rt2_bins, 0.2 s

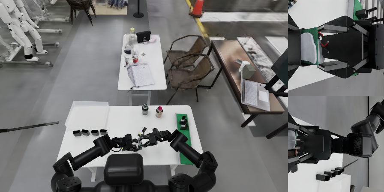R 389 -80 171, -9 93 -35, 100 10 0, 46. L 387 -59 104, 5 -86 -51, -100 -7 0, 55. Camera -62 -56 1307, 62 -4 -78, -3 -100 3

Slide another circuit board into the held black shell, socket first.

0 128 128 123 128 128 128 255 128 128 128 128 128 128 221
